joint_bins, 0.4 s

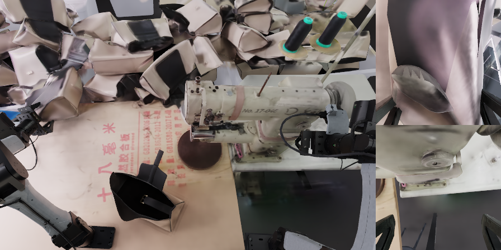R joints -12 77 97 -83 -5 -11, 276 -384 297, 45 0 -89, 0 -100 0, 98. L joints 43 120 70 16 40 -86, 456 616 81, 90 -5 -43, 42 32 85, 88. Camera -1 -2 867, 48 0 -87, 5 -100 3

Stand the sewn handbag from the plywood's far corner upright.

128 128 128 128 128 128 255 128 129 128 128 128 128 125
